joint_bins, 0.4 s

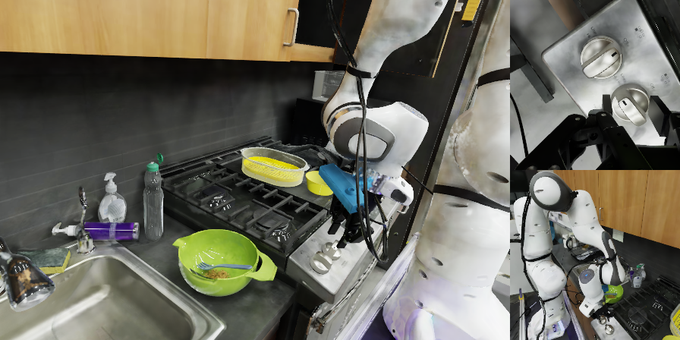R joints 14 1 -31 -168 124 175 -19, 227 -125 99, 24 1 -97, 83 -52 20, 42. Camera 17 528 522, 55 -74 -38, -77 -63 11

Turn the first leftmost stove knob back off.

126 133 122 131 115 124 76 120
